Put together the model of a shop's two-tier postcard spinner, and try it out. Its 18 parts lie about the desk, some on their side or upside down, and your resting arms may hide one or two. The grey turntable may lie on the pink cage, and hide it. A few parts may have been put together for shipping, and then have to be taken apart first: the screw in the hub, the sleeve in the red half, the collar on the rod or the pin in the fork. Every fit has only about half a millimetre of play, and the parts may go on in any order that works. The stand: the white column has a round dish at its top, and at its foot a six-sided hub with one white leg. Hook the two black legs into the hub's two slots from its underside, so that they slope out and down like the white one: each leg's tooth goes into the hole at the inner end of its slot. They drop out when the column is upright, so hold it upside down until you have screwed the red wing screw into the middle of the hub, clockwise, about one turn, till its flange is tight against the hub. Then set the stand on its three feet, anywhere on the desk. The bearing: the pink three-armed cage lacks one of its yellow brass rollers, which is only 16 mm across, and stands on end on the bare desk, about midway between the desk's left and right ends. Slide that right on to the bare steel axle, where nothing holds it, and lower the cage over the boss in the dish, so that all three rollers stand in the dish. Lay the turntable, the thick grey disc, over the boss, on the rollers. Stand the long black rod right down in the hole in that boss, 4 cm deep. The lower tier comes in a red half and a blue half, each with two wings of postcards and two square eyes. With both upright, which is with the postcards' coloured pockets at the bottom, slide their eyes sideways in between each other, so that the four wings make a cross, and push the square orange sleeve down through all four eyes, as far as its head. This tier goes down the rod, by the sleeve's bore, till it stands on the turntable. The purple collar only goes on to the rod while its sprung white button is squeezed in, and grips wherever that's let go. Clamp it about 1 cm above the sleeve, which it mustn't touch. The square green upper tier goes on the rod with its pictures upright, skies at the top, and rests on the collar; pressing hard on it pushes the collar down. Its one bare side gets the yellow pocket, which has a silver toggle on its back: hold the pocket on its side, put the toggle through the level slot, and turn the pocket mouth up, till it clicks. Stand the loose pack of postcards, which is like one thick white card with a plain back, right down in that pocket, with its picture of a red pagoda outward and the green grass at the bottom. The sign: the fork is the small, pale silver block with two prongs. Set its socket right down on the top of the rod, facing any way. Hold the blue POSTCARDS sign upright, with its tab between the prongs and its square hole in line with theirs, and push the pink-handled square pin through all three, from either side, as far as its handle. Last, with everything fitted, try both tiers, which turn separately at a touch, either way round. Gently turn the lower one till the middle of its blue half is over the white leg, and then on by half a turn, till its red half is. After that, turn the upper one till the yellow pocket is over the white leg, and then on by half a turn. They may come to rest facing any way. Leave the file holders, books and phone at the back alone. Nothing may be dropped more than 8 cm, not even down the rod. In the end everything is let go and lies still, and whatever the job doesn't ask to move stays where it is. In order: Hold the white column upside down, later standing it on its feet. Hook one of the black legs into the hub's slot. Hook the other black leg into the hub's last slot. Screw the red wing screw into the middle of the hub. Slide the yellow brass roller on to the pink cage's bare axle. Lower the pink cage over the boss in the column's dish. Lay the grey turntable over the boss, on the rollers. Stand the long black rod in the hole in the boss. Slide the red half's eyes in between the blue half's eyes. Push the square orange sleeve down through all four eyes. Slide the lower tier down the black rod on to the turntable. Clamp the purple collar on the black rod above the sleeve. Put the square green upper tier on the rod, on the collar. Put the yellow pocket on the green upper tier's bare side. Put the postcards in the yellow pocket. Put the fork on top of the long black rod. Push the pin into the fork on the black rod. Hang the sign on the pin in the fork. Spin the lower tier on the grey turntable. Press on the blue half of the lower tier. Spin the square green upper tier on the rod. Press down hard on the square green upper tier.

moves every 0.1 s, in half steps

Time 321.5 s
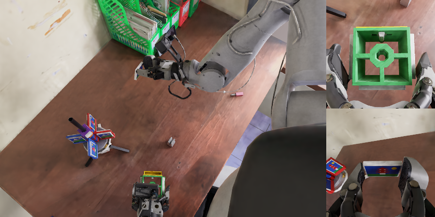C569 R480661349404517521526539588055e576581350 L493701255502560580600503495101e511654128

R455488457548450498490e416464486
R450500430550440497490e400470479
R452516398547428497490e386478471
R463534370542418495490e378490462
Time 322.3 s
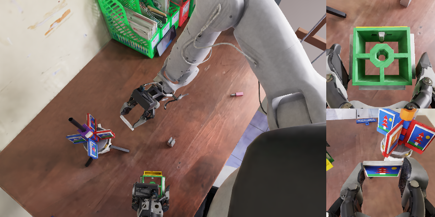C569 R473674298434528430426491566055e534580336 L493701255502560580600503495101e511654128

R565580335509414492490e401552434
R576572352504422491490e417554434
R578562375499432491490e431552437
R572550399499444494490e448548445
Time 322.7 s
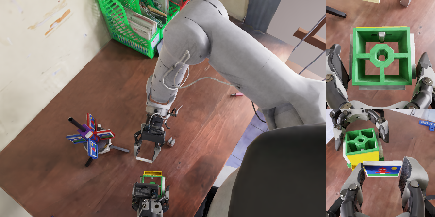C569 R488687270479533408402494520055e519589324 L493701255502560580600503495101e511654128

R557536428500458496490e465536458
R535520457498474497490e480522475
R513508483499490498490e491512489
R501504494
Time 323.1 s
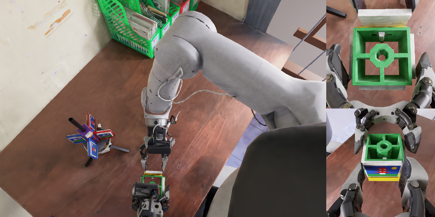C569 R494690263495533406400495504055e514593319 L493701255502560580600503495101e511654128

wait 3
R497502499
R496504498497500499490
R494506499
R496506498496500498490e511516521
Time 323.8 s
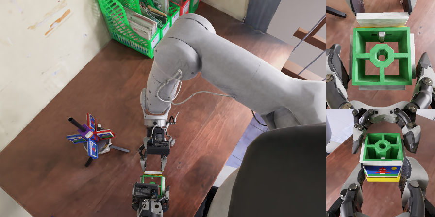C569 R494691262495532405400496504055e514594319 L493701255502560580600503495101e511654128

R498506497e513514525
R496504498
R497506499
R498506501
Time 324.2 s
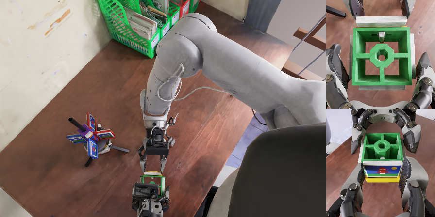C569 R493692262495531405400497504055e516596322 L493701255502560580600503495101e511654128

R500508500
R500506500e508510514
R500506500e509510515
R498506501
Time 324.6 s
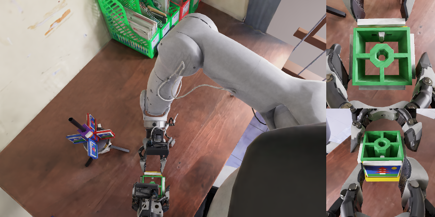C569 R493693262495531405400497504055e517598323 L493701255502560580600503495101e511654128

R499508503
R501508502
R501504502
hold
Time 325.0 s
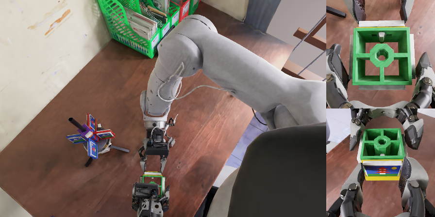C569 R493695262495531405400497504055e517599323 L493701255502560580600503495101e511654128

hold
hold
R500500500500500500519
R500500500500500500519
R500500500500500500516
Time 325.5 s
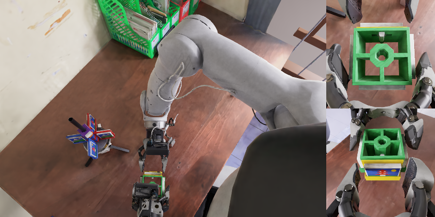C569 R493694262495531405400497504070e517599323 L493701255502560580600503495101e511654128

hold
hold
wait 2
R499498510
R500494519
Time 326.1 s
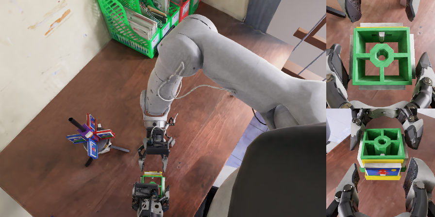C569 R493694263495530405400497504072e517599324 L493701255502560580600503495101e511654128

R500494523
R499494522
R498494520
R498494520e517496520
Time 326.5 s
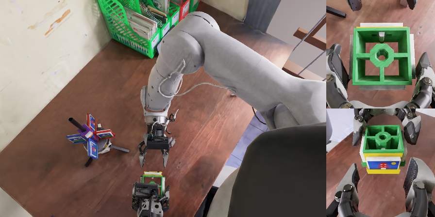C569 R494693266496531405400497504072e518598325 L493701255502560580600503495101e511654128

R498494515e518498522
R494494513
R496494512
R497494514
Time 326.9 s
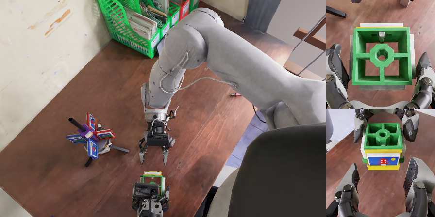C569 R494693269495530405400497504072e520598328 L493701255502560580600503495101e511654128

R498494513
R497496511
R497496511e514500515
R498496513e516500518
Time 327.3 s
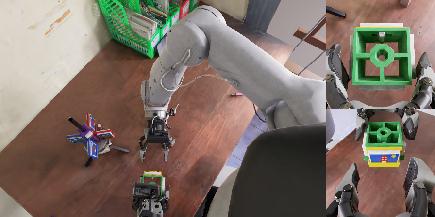C569 R494692271496531405400497504072e522598329 L493701255502560580600503495101e511654128

R495494510
R496496509
R496496509
R497496511
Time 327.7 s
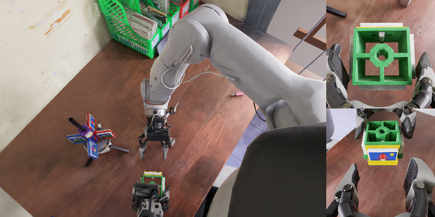C569 R494691272495531405400497504072e523598331 L493701255502560580600503495101e511654128

R499496510
R500496512e513498513
R499496510e514500515
R494496506
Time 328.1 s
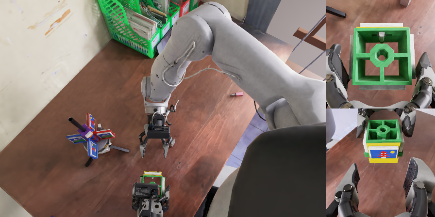C569 R494691274495531405400497504072e525598333 L493701255502560580600503495101e511654128

R497498502
hold
hold
L500458500
L500414500
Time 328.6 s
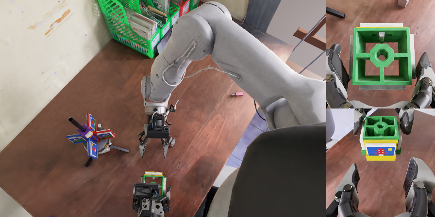C569 R494691274495531405400497504072e525598333 L494696255503561579600502495101e511653128

L495386503
L494388501
L494390501
L493390500
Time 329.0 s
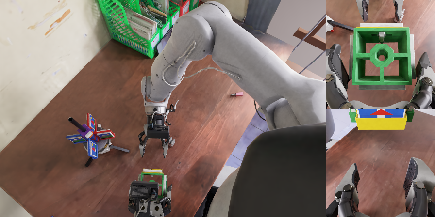C569 R494691274495531405400497504072e525598333 L494675255503561579600502495101e506651128

L494432501
L495474503
hold
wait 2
L486502499498498501490e493498504
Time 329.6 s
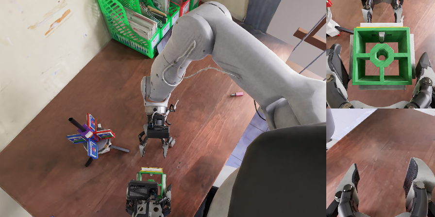C569 R494691274495531405400497504072e525598333 L493669255502560580600503495101e503651130

L452500502495496503490e476496515
L407492505490490504490e456492527
L364472508488484507490e436484541
L338446508489482509490e421472551
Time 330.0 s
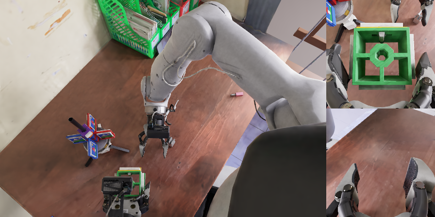C569 R494691274495531405400497504072e525598333 L473667256495566575600505502101e494648135

L328414507493480507490e414458555
L329382504496482505490e412444559
L347356503499484503490e415434560
L371342500503486501490e424426556
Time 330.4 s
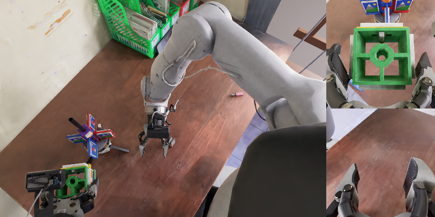C569 R494691274495531405400497504072e525598333 L442645256486570570599505514101e478638146

L401340500504490500490e434422550
L429352499507494500490e450428540
L457380498507498500490e467442530
L477424497e480464517
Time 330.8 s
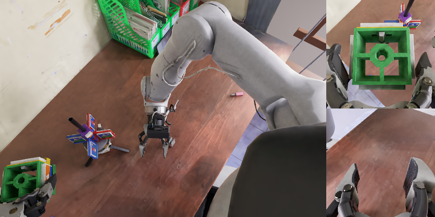C569 R494691274495531405400497504072e525598333 L430619255484567572598504518101e469625154

L490468499e493484507
L497492499
hold
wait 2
L500500512502502499490e499500506
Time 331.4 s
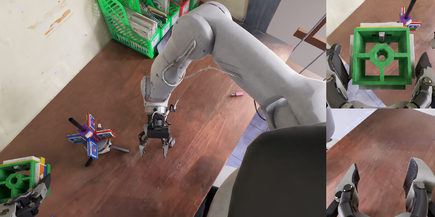C569 R494691274495531405400497504072e525598333 L429617255484567573598504518101e468623156

L506506544503512498490e492494526
L516514584504522495490e488486552
L527522613503530493490e484476573
L537524625501534494490e486468584
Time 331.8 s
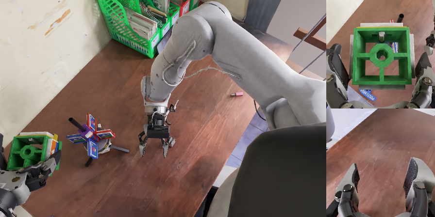C569 R494691274495531405400497504072e525598333 L433620273499565576600501501101e466620166

L544526621500532496490e490462586
L544524607499528498490e496462578
L537520583499522498490e499468564
L523514549499514498490e502480541
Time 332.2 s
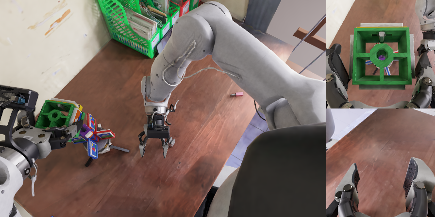C569 R494691274495531405400497504072e525598333 L441624292514565575598499482101e465614179

L507506519e502490518
L500502504
hold
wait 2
L503502505
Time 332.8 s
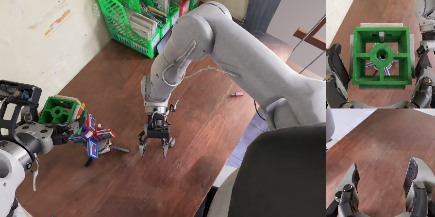C569 R494691274495531405400497504072e525598333 L442624294516565575598499481101e465613181

L508506509503500501490
L508506509
L504506502
hold
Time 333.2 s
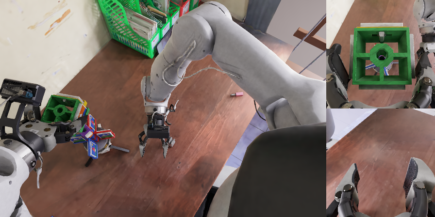C569 R494691274495531405400497504072e525598333 L443625295515564575598499480101e465614181

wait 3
L499504498
L499508498
L499514498
L499516498
L499516498
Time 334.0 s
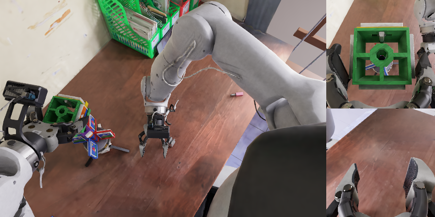C569 R494691274495531405400497504072e525598333 L443627295515564576598499481101e465615181

L499516498
L499518498
L499516498
L499516498
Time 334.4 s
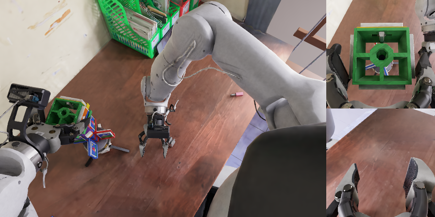C569 R494691274495531405400497504072e525598333 L443630295515564575598499481101e465616181

L499510498
L499504498
L499502498
hold
L499512498
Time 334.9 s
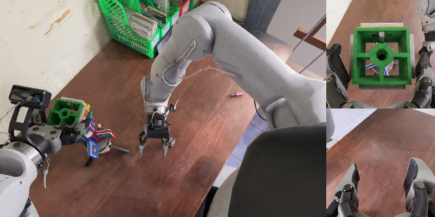C569 R494691274495531405400497504072e525598333 L443631295515564575598499481101e466617181

L499522498
L501528497
L501528497
L500528500
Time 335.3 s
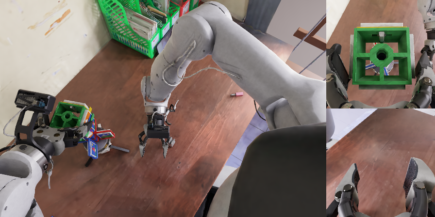C569 R494691274495531405400497504072e525598333 L443636295515564575598499481101e466620180

L500528500
L502528499502498499490
L501528497
L501528497
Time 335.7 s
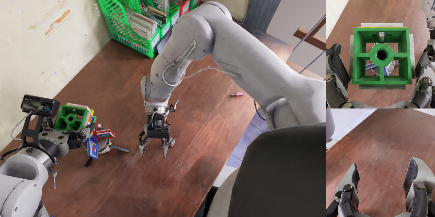C569 R494691274495531405400497504072e525598333 L442641295515563576598499481101e467622179

L499524498
L500520500
L502520499
L502518499
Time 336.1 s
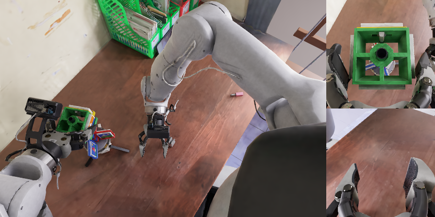C569 R494691274495531405400497504072e525598333 L442644295515563576598499482100e467624178

L499518498
L499518498
L501512497
L502504499
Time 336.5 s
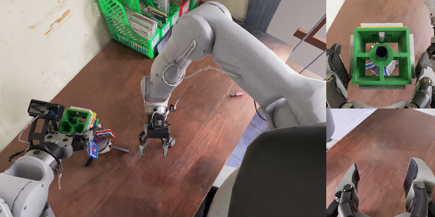C569 R494691274495531405400497504072e525598333 L442647295515563576598499481100e468625178

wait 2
L500508500
L500514500498502501490
L500516500
L501514502
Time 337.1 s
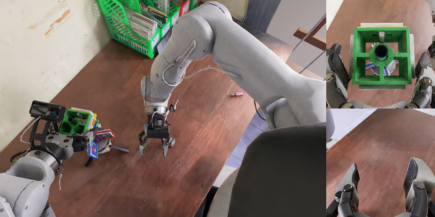C569 R494691274495531405400497504072e525598333 L442649295515563576598500481100e468625178

L501516502
L501514502
L501506502
hold
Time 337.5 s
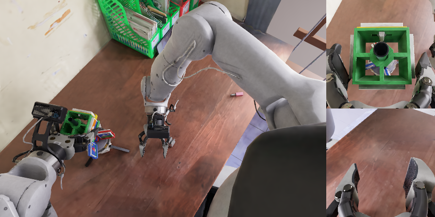C569 R494691274495531405400497504072e525598333 L442650295515564576598500481100e468626178

hold
hold
L501500502499502498514
L501500502499500498514
L500498500500500500512
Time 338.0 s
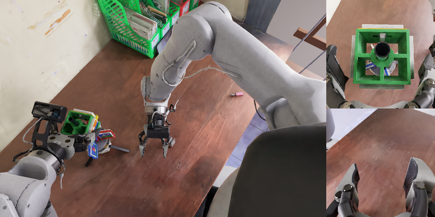C569 R494691274495531405400497504072e525598333 L443651295516564575598499480111e468626179

hold
hold
hold
hold
L496486482
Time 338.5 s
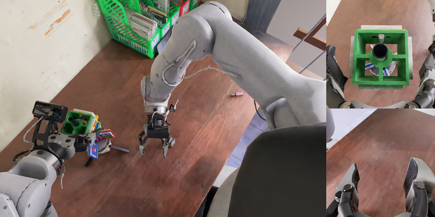C569 R494691274495531405400497504072e525598333 L443650294516564575598499480113e468626178

L492472465
L487460456
L490458457
L490458457
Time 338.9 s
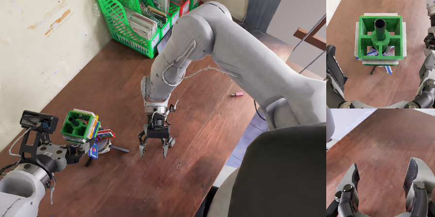C569 R494691274495531405400497504072e525598333 L441644286516564575598499480113e467624172

L490460457
L492474475
L496490493
hold
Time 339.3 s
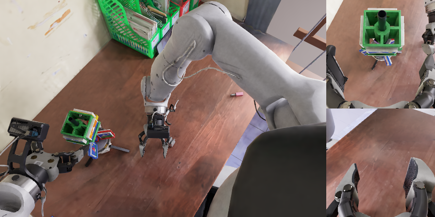C569 R494691274495531405400497504072e525598333 L440640282516564575598499480113e466622166

hold
L494448483510494496500e500498477
L483340431531480490500e503492425
L481260378545472489500e510484383
L495296381537478496500e513482398
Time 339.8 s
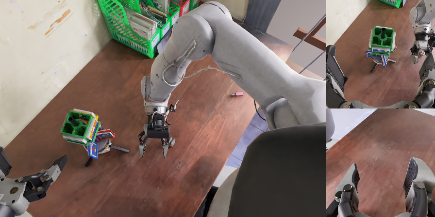C569 R494691274495531405400497504072e525598333 L438608266509546589600495493113e467621155

L506408440517492501500e510492452
L505486485
L502506499
hold
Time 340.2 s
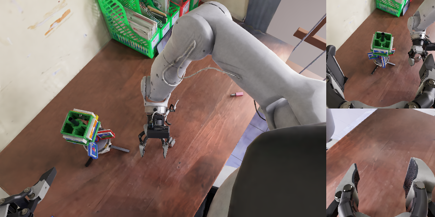C569 R494691274495531405400497504072e525598333 L438601262507542591600496494113e468620149

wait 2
R499502506503502501500e505498504
R502506522506506499500e516494514
R504508545511512498500e532490530
R507514564517518497500e551484541
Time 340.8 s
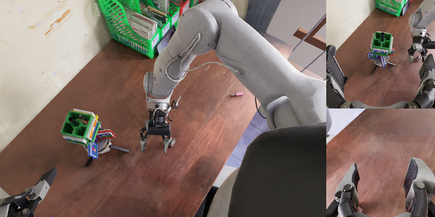C569 R494693280490537408400497509072e530596337 L439601262507542591600496494113e468620149

R514518580520522495500e568482550
R522518590522526494500e586482555
R532518593522528494500e602486555
R538518589519530493500e617492553
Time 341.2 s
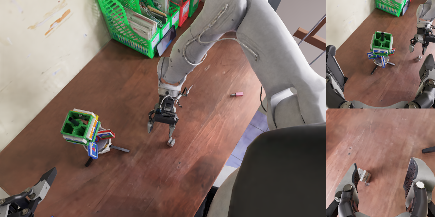C569 R500698298478553418403500526072e547593347 L439601262507542591600496494113e468620149

R546520579518530491500e629502545
R551520565515530491500e637512536
R550518547512528493500e638522523
R546518528510526494500e638536511
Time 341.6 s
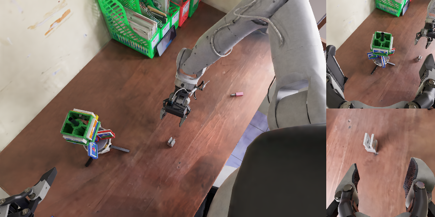C569 R511704310469565431410503543072e573596353 L439601262507542591600496494113e468620149

R539518509510522496500e631548499
R531516493506520499500e621558487
R519512481503516501500e607566479
R508508474501512502500e590570471
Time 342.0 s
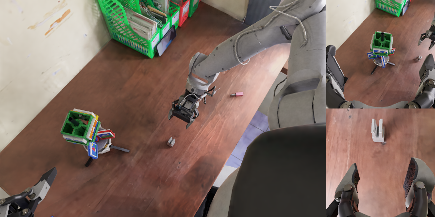C569 R517708310464571439415502553072e595607351 L439601262507542591600496494113e468620149

R504508472501512502500e574564468
R493502469500508504500e556558468
R490498473500506504500e542550472
R489498479500504504500e530540477
